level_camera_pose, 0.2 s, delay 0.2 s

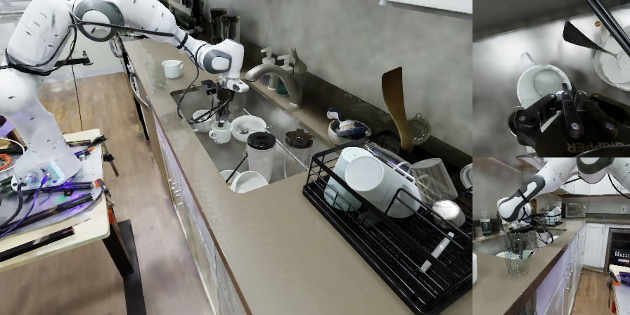R -72 598 989, -20 97 -16, -27 11 96, 8. Camera 499, 0 62 78, 100 0 0
R482649497480597484473511596008

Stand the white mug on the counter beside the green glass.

R479642496479596483473511596000
